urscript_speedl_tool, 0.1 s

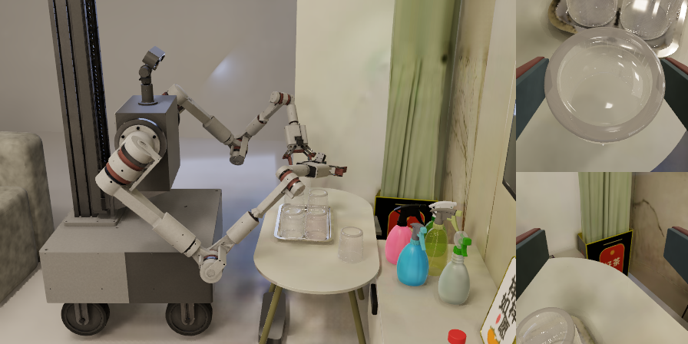R 274 656 1850, 62 21 75, 77 0 -64, 76. L 172 746 2056, 13 75 -65, -98 -1 -20, 69. Base. Camera 867, 0 34 94, 100 0 0

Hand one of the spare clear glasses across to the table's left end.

speedl(in_tool([0.000, 0.000, 0.000, 0.00, 0.00, 0.00]), a=5) # right
rq_move(1) # right
speedl(in_tool([-0.032, -0.001, 0.039, 0.00, 0.00, 0.00]), a=5) # left
rq_move(165) # left
set_base([0.000, 0.000, 0.00])
